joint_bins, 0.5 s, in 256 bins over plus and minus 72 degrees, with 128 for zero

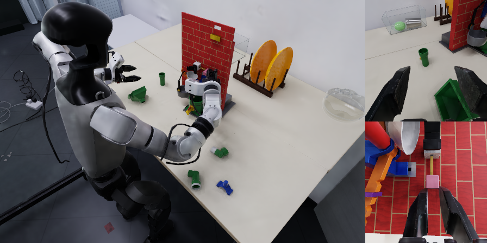R joints -49 -32 14 24 -46 -33 13, 424 -33 184, 68 74 -2, 2 1 100, 13. L joints 6 105 -50 -28 -62 -46 28, 261 231 119, 95 -19 -26, -23 -96 -13, 60. Camera -118 -534 683, 44 54 -72, 77 -64 0

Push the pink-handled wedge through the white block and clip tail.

128 131 129 125 127 132 129 0 128 128 128 128 128 128 128 181
